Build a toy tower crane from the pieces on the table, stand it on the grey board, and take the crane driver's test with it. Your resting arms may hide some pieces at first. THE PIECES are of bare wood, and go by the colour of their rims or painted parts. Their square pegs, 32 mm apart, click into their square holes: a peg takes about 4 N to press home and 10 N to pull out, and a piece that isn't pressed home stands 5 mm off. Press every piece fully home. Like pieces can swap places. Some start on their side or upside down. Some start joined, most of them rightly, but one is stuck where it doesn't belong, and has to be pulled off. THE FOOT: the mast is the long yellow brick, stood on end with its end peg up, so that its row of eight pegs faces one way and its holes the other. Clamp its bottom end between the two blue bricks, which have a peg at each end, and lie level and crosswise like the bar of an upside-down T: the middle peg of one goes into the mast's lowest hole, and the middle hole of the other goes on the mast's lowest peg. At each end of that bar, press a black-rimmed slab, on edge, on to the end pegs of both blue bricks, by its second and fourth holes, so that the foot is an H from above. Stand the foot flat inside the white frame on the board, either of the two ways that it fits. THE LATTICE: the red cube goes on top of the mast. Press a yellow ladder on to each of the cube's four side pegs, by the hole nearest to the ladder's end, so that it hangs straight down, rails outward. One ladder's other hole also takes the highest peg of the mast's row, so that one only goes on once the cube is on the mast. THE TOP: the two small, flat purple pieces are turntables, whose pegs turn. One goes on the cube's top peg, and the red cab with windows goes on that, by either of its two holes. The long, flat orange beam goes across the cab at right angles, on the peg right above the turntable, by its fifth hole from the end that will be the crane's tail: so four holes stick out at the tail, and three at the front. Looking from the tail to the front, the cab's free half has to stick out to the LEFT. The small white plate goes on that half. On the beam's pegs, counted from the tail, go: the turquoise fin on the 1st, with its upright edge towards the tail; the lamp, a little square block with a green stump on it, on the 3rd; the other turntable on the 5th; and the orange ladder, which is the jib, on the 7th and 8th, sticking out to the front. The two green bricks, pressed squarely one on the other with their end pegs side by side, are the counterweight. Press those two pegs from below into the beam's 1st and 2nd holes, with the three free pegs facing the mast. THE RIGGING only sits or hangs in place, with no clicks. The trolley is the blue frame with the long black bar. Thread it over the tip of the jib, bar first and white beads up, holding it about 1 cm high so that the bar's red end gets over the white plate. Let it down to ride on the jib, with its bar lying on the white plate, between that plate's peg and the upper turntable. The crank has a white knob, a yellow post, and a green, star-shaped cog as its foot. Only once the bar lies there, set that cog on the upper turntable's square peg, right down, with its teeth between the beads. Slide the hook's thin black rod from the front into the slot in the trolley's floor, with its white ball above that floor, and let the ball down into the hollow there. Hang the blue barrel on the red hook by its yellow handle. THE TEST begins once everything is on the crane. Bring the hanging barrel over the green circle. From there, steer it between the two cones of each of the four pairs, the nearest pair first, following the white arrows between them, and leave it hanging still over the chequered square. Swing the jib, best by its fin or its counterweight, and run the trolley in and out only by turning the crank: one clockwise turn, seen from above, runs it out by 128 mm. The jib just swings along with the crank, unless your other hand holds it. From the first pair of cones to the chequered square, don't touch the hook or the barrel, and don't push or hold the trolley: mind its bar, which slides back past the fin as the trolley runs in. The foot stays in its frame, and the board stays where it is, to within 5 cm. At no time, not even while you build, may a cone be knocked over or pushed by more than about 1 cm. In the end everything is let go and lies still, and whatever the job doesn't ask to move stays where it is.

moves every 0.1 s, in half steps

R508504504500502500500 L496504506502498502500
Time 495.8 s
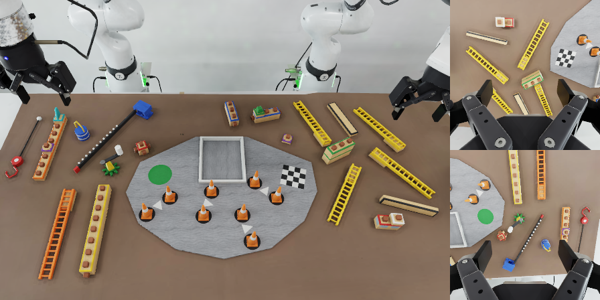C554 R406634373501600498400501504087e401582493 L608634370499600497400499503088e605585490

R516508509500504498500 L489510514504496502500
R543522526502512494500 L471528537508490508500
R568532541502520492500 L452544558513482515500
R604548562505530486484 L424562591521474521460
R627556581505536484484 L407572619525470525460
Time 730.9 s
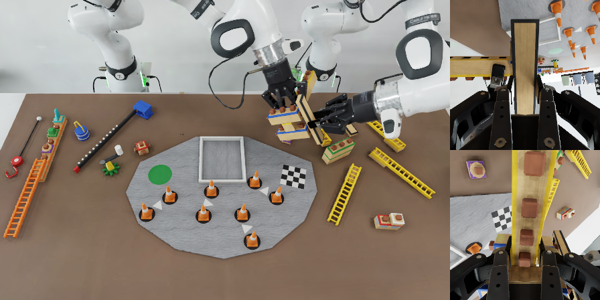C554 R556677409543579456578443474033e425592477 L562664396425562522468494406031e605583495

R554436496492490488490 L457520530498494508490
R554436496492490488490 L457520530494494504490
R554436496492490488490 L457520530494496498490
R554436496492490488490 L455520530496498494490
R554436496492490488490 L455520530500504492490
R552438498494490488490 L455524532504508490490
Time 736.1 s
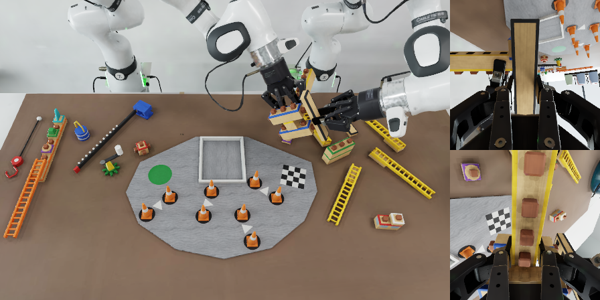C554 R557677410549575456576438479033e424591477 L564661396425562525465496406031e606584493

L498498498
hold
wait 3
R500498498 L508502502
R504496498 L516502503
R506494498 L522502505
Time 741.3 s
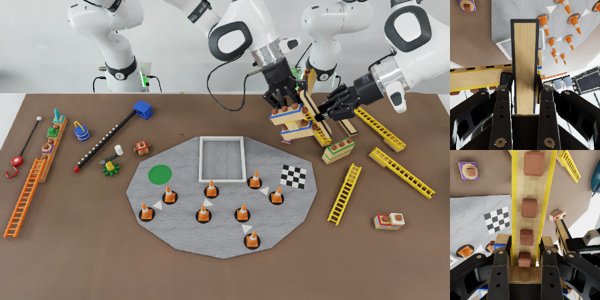C554 R557676409549575456576438479033e425592476 L567665401426567497483477404031e602580516

L477478483496492508490
L477478483498492508490
L481484481498492506490
L487490481498492506490
L487494479498492506490
L489496478498492506490
L489496478498492506490
L489496478498492506490
L489496478498492508490
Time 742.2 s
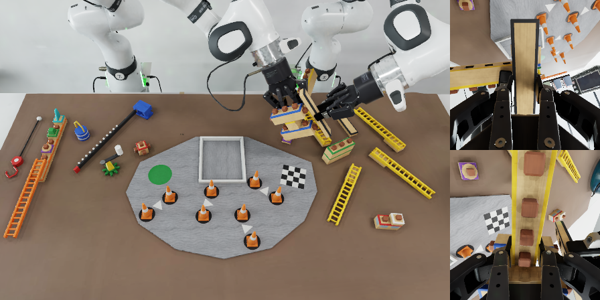C554 R558676409549575456576438479032e425592476 L566664401426567496484476404031e602580517

L487496477498492508490
L489498482500494506490
L490500488
L494500490
L496502492
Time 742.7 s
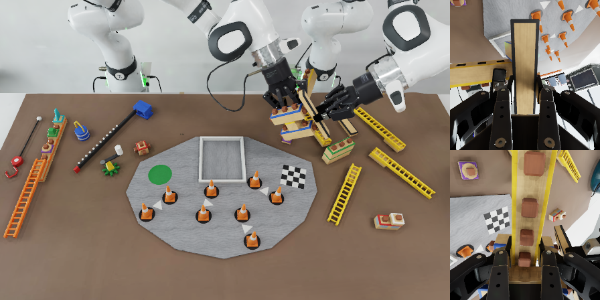C554 R557676409549575456576438479032e425592476 L565663399424565493487475404031e602580516

L498502494
L498502496
L498500496
R502496502 L498498496
R502496502 L498498496
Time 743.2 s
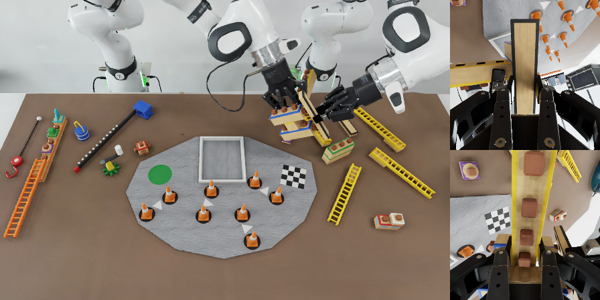C554 R557676409549575456576438479032e425592476 L565664399424564493488475404031e602580516

R502496502
R502496502
R502496500
R502496500
R502496500 L496500500
R502496500 L492502498
R502496500 L492502494
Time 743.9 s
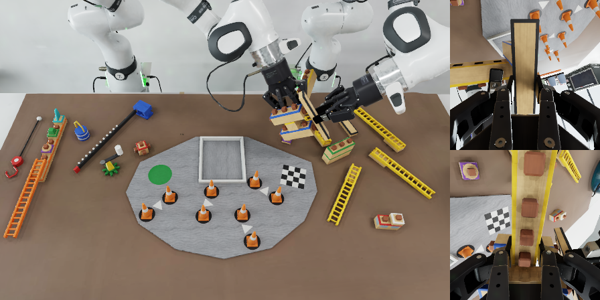C554 R557676409549575456576438479032e425592476 L565663398424564493487475404031e602580515

R502496500 L492506490
R502496500 L490502490
R502496500 L488500492
R502496502 L490502492504504498490
R504496502 L492506492506508496490
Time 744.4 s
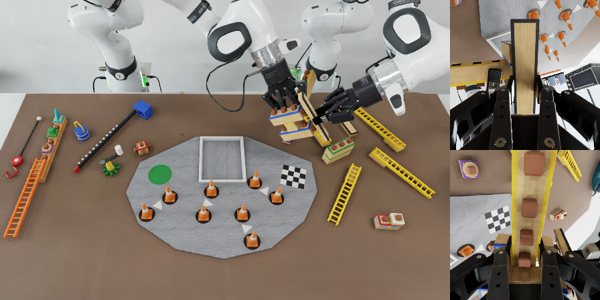C554 R557676408549575456576438479033e425592476 L564663397424564494487475404031e603580513

R504496504 L490504494510512494490
R506496508 L490502498514518493490
R508496510 L494504500516520491490
R508498510 L496508500516522491490
R508498510 L498510504516522489490
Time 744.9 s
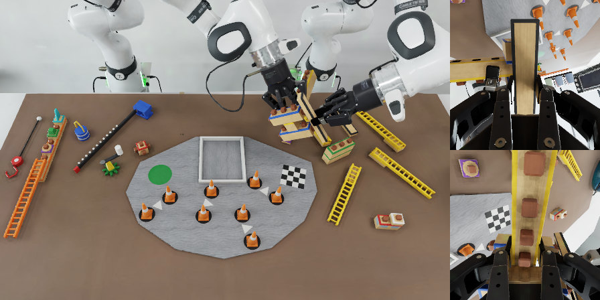C554 R557676408548575455576438479033e425591476 L563662395424565503479481404031e603581507

R506498506 L500512510518524489490
R506496504 L500514512518524489490
R504496504 L501514514518522489490
R504496502 L503516516516520489490
R504496500 L507516518514518489490
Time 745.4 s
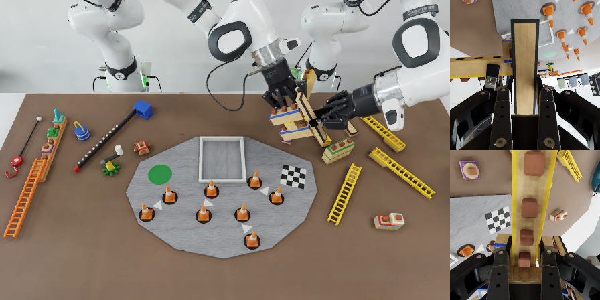C554 R557676409549575456576439479033e425591477 L562662395427566516469489406031e604582499

R504496500 L507516520510514490490
R502496500 L509514522508510490490
R502496500 L509514522506508492490
R502496498 L509514522506508492490
R502496498 L507514522506508492490
R502496498 L507514522506508492490
R502496498 L507514520506506492490
R500496496 L507514520506506492490
R500496496 L507514520506506492490
R500496496 L507514520506506492490
R508484494 L493522522504506492490
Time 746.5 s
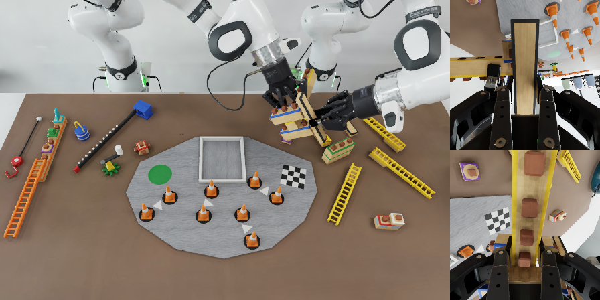C554 R557676409549575456576438479033e425591477 L562662395428567519466491406031e605583497

R516474493 L479528523504506492490
R524462491 L467534523506508494490
R532452489 L457540524508508496490
R537446487496496496490 L455542524510506502490
R541442486494494494490 L453542524510504506490
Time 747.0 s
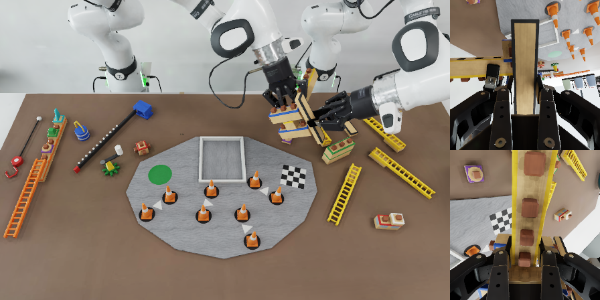C554 R556677410545578456577442474033e425591477 L561663395428567520466491406031e605583497

R543440484492492492490 L455538524504500506490
R545440484492490490490 L457536526500496504490
R547438486492490490490 L459536528496496498490
R548438490492488490490 L461536533494496492490
R552438494492488490490 L463534535497500486490
